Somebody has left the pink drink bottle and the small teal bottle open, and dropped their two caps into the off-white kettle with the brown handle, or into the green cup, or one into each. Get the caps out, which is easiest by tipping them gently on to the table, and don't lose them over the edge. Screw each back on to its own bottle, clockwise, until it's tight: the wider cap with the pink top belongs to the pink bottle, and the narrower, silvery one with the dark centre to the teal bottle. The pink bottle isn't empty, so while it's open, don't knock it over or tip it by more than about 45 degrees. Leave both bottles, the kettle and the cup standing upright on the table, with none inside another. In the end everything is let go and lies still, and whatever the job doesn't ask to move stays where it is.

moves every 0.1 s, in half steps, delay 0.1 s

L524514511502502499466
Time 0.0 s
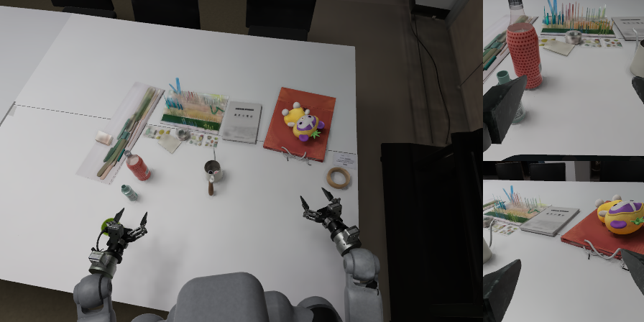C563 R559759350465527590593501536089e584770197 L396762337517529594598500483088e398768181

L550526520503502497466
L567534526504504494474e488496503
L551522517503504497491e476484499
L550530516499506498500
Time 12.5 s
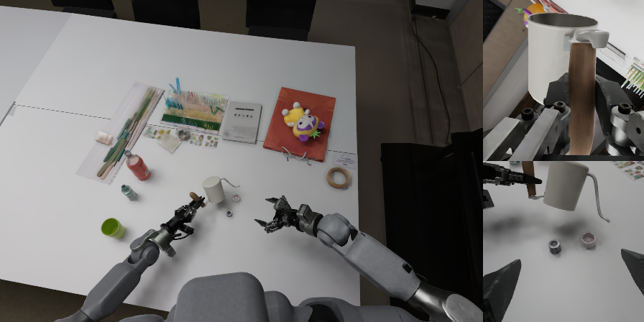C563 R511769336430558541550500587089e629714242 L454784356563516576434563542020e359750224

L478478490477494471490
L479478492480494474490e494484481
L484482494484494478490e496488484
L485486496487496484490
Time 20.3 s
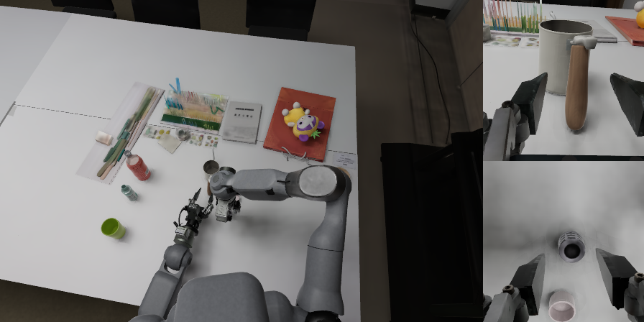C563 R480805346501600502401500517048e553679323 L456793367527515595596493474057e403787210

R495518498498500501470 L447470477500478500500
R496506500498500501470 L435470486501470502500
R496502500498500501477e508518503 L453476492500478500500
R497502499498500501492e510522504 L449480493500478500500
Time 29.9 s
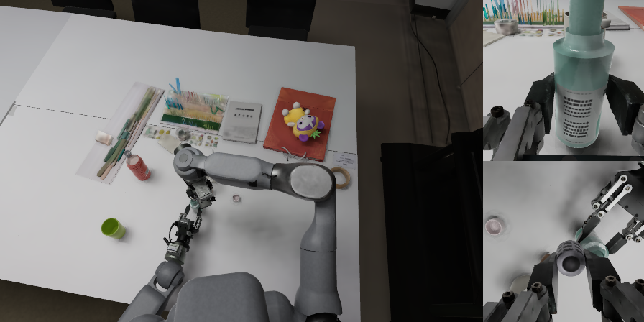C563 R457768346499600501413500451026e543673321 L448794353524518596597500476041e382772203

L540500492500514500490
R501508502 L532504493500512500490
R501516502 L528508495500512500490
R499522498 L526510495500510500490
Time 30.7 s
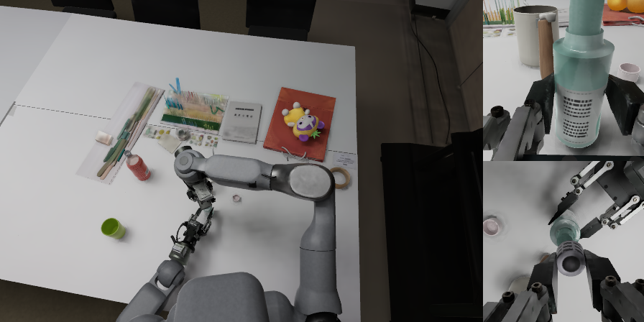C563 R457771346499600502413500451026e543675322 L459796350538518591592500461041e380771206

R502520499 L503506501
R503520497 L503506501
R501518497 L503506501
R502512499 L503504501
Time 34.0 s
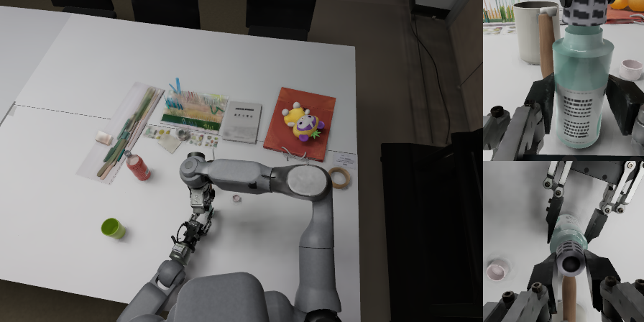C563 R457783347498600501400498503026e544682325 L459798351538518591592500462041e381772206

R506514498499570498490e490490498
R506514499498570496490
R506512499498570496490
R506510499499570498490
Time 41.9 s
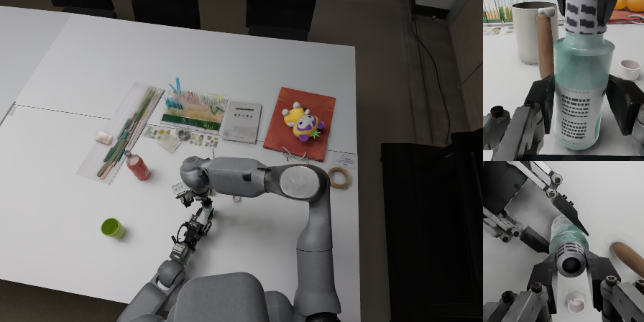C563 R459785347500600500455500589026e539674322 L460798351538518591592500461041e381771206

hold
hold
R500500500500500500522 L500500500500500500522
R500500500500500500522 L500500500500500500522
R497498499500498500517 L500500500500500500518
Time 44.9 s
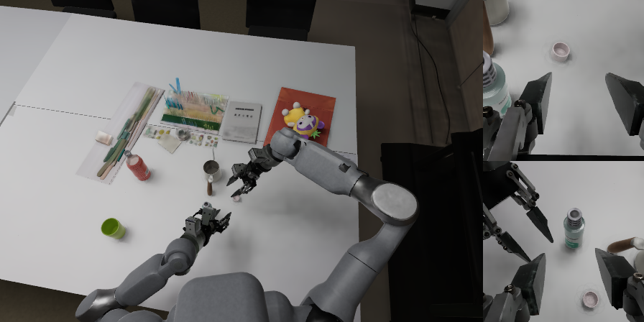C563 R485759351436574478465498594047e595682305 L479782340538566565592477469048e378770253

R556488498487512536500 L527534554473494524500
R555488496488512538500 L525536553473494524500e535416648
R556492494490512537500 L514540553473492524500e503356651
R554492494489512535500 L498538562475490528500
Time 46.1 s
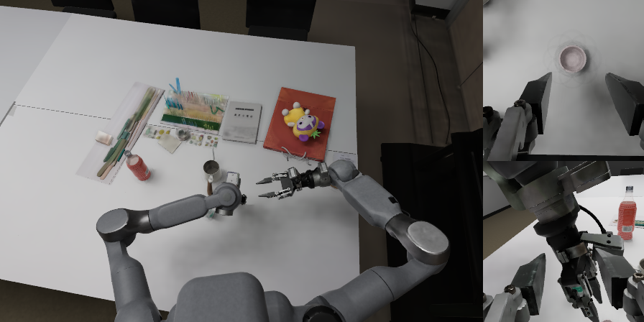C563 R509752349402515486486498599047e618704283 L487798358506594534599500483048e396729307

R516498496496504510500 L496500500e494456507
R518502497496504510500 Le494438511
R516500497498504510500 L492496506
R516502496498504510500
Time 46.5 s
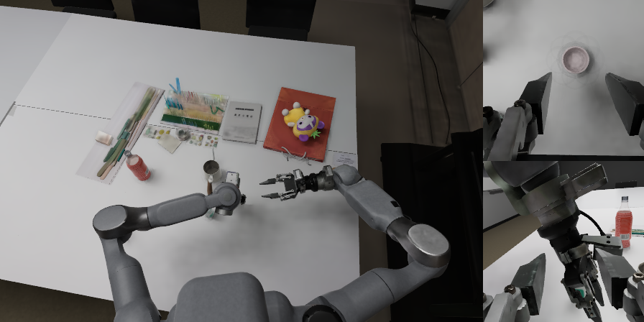C563 R512751348401507489489499599047e619706281 L487797358505594534599501484048e396723308

R516500496496506510500 Le499444509
R511504495497504508500 Le500432511
R507504495 L493496505
R501502497
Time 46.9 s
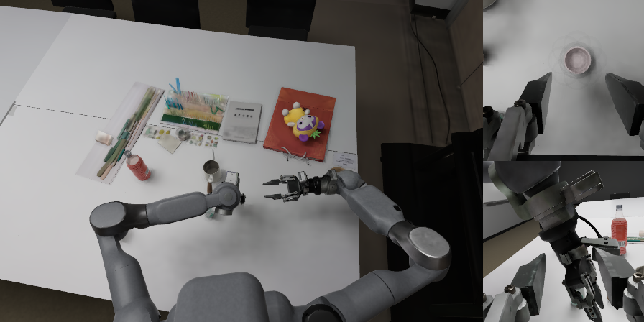C563 R515751348400501492492500600047e620707280 L486797358505594534599501484048e396717309

hold
hold
hold
hold
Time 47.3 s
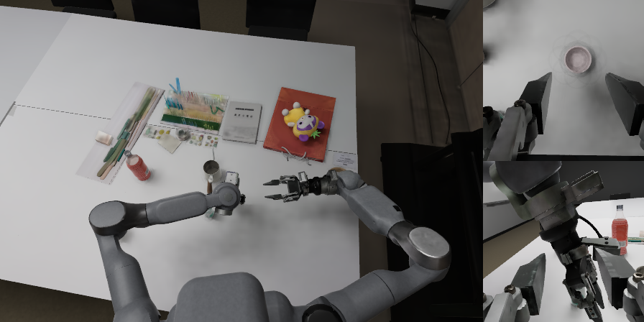C563 R515751348400501492492500600047e620707280 L486798358505594534599501484048e396716309

hold
hold
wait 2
L504530509499502498500
L505558517
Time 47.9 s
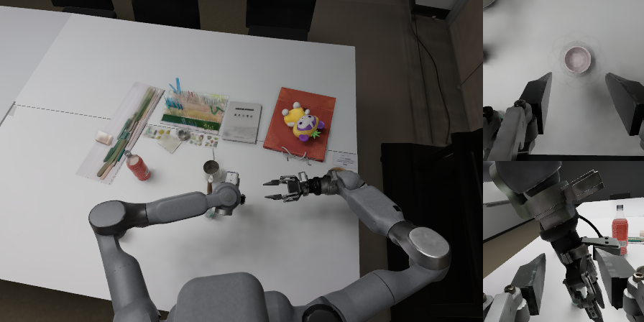C563 R515751348400501492492500600047e620707280 L487798359506594534599500483048e396715309

L498558512
L498548512e514500507
L501544517e517498508
L493528514499500503470
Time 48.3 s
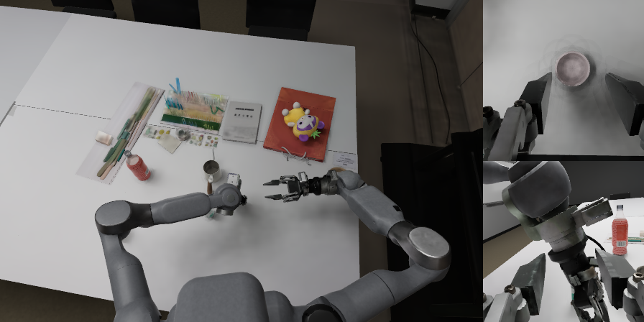C563 R515751348400501492492500600047e620707280 L488808361507594533598499482048e398718310

L495510504499500503470
L498502501500500500478
L498502501500500500488
L498502501500500500489
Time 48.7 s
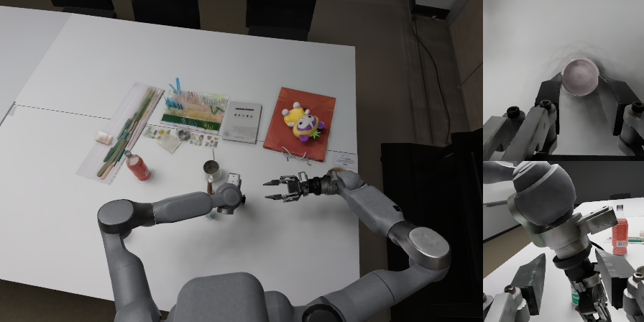C563 R515751348400501492492500600047e620707280 L488810362506594533598500482030e399718310

L496502502500498500489
L496502502
hold
L498472494498500496490
L497442488499498492490
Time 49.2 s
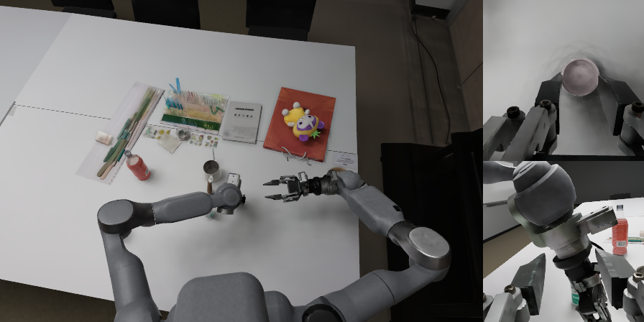C563 R515751348400501492492500600047e620707280 L487810362506594533598499482030e398718310

L501420491502500490490
L506430489501498478490
L505444487501496467490
L501452487499494461490
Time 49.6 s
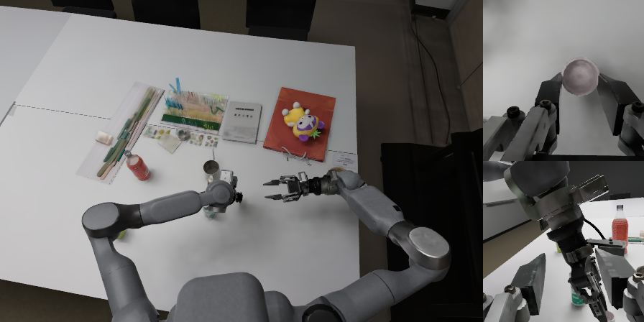C563 R515751348400501492492500600047e620707280 L487798360517593533598488484030e390714305

L504454483499496461490
L502454484499496461490
L504454483499496461490
L502456484499496461490e444532435
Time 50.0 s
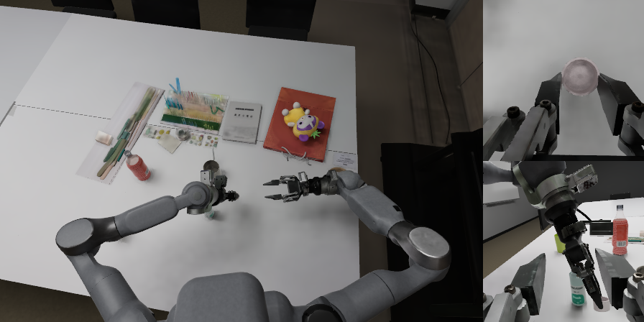C563 R515751348400501492492500600047e620707280 L487789357541585533591461488030e375717294

L502456484499496461490e448534433
L502456484499496461490
L502454484499494461490
L500456485500494463490
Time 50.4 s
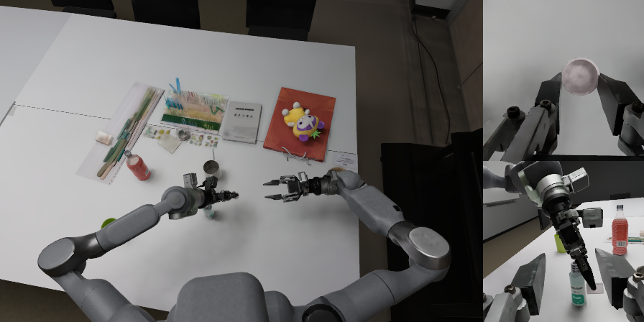C563 R515751348400501492492500600047e620707280 L488780354562571534577437491030e364722280

L502456484500496463490
L500456485499496461490
L498458486497494462490
R482500499 L498458486497494462490
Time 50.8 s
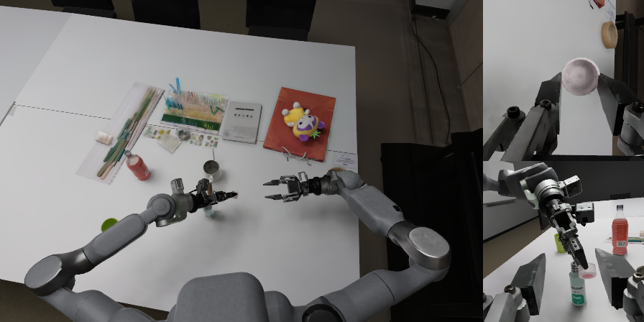C563 R515751348400501492492500600047e620707280 L488771351578552536557418494030e358725268

R465500495 L500456485499496461490e486526452
R455500491 L498458486498494464490e489528453
R455500491 L498458486497494462490
R457500492 L501458487498496464490
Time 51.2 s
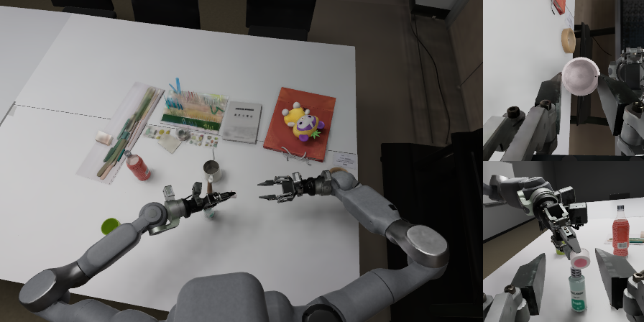C563 R509751348400501492492500600047e619707282 L488761349587530538533406497030e355729259

R465500493 L498470490499496472490
R472500495 L498474494499496477490
R483502496 L500484496499498487490
R487502495 L500488496500498489490
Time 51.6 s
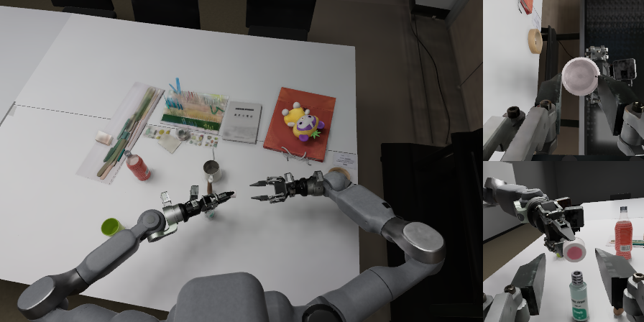C563 R502751347400500492492500600047e618707284 L488756347591513540515401499030e354731254

R486502497 L500482496501498487490
R483500496 L500484496499498487490
R483500496 L498482496499498487490
R485502496 L498480496501498487490e503518488
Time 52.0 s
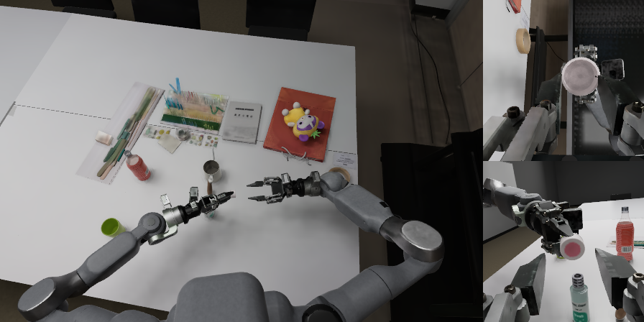C563 R499751347400500492492500600047e617707285 L488753346591506541507400500030e354732253

R487502495 L500484496501498487490e503520488
R492502497 L503490497499500494490
R497502497 L504496498
L503492501
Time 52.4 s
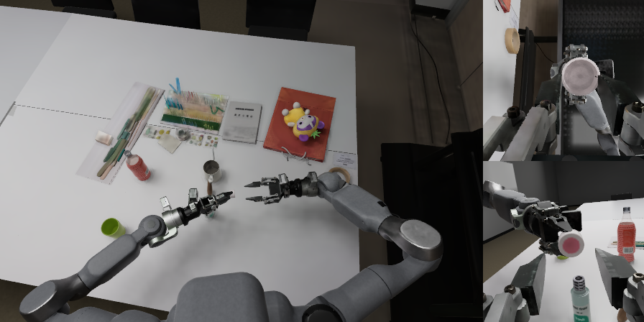C563 R497751346400500492492500600047e617707286 L487751345591501542501400500030e354734251

L503492501
L503492501
L502494499
L502496499
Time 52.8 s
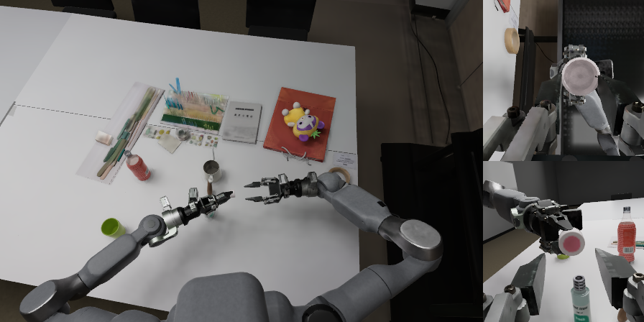C563 R497751346400501492492500600047e617707286 L488751345591501542501400500030e354734251

hold
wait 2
R470500502
R440500502
R452498494
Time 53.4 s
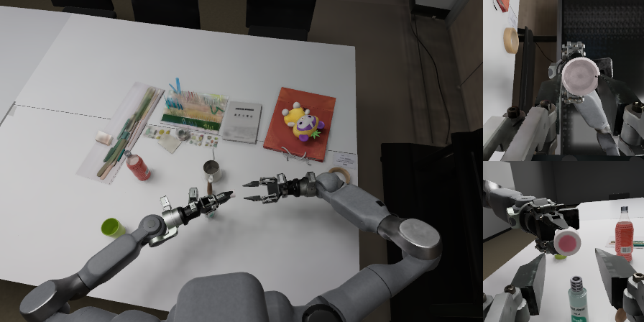C563 R494751347400501493493500600047e616707287 L488750345591500542501400500030e354734251

R464498492
R462498497
R469498494500496500477
R487498495500496500477
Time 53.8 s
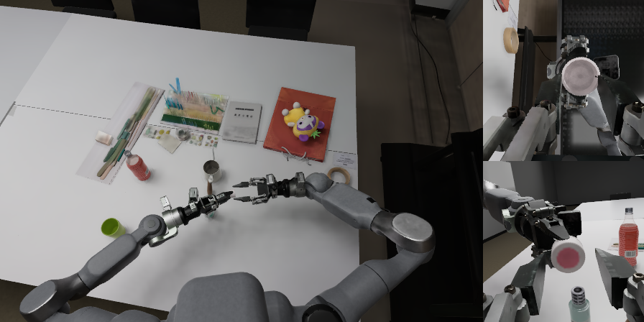C563 R486751346400501492492500600044e613707291 L488750345591500542501400500030e354734251

R499498503500500500482
R500498500500500500494
R500498500500500500494
R500498500500500500494
R500498500500500500504
hold
L500500500500500500518
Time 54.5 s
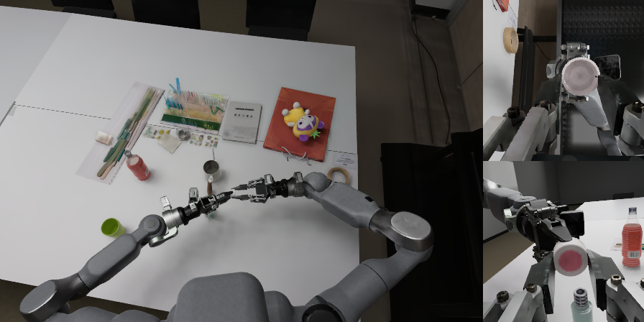C563 R485751346400501491491500600030e613707292 L488750345591500542500400500030e354734251

L500500500500500500518
L500500500500500500515
L500500500500500500505
hold
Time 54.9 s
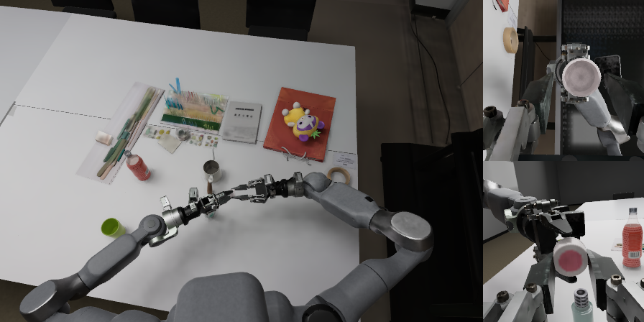C563 R485751346400501491491500600030e613707292 L488750345591500542500400500046e354734251

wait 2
R530500500505496496500 L481500491
R561500500508492494500 L460500482
R556498509509496496500 L462504483
R525498502512494493500e507504491 L456508499508496508540
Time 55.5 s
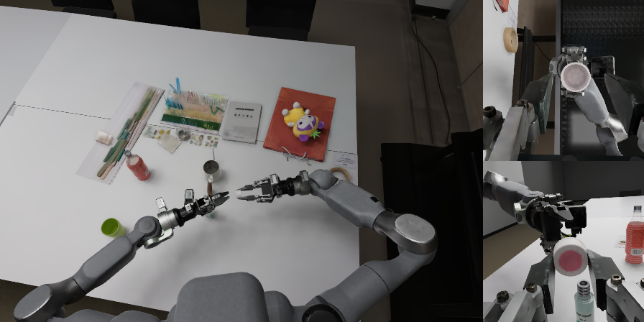C563 R492751345401504487487497599030e614706290 L483750344591500542500400499046e353731247

R504496490517486488500e500500500 L440510512515496515540
R499492492518486490500 L434512519516494517532
R497494493519486490500 L433510522517492519514e492482466
R497494488521484489500 L431510521518494521500
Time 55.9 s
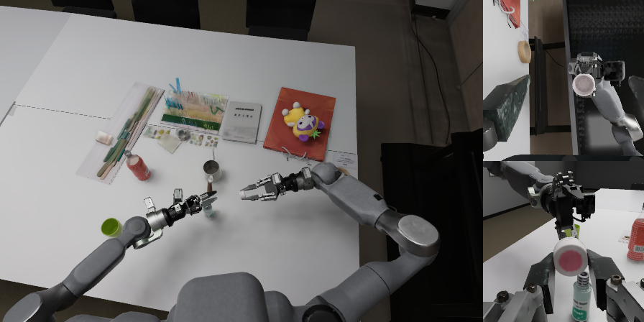C563 R494751344403513480478487597030e614705289 L473752345589505545510401489085e351727242

R496490491518486490500 L432510520514494518500
R496492491518484490500 L432512520516494517500
R497494488519482490500 L430510519517494519500
R496492491519484490500 L432510520514492518500
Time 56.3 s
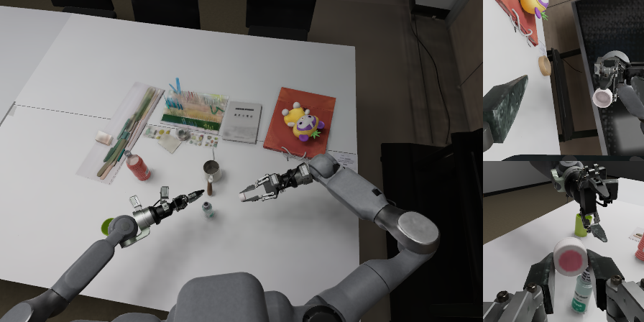C563 R494750341407523472466477591030e613703291 L460753349587511549524405478087e349723236

R496492491519484490500 L433508522517494519500
R497492488519482488500 L429510522519494520500
R495492489517484488500 L431508523516492517500
R496492491518484490500e491492510 L431508521514492518500
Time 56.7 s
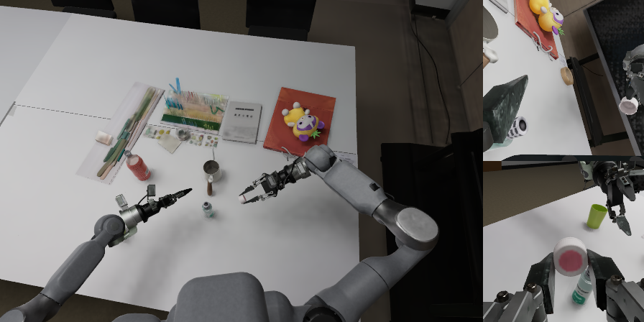C563 R494749339413535465454468583030e611699293 L447755353583515554537413468087e349719232

R499494487519482488500e489490511 L428508520517494519500
R496492491518484490500 L431508521516494517500
R495490489518484490500 L431510521516494517500
R496492486519482488500 L427508522518492521500
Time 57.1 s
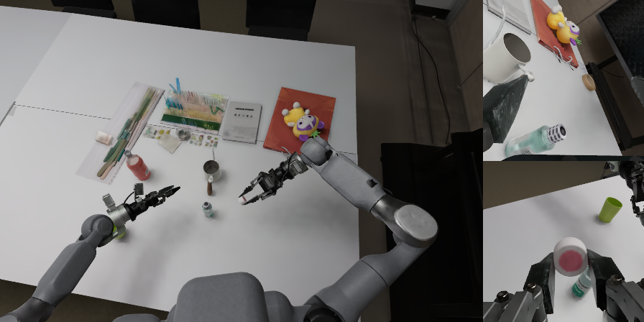C563 R494748337420546461443463573030e609697296 L434757357579519559549423459087e348716229

R497492488517482488500 L431508521517492519500
R497492488517482488500 L434506517516494517500
R497494488519480488500 L428510520517494519500
R495492489518482490500 L430512519516492517500
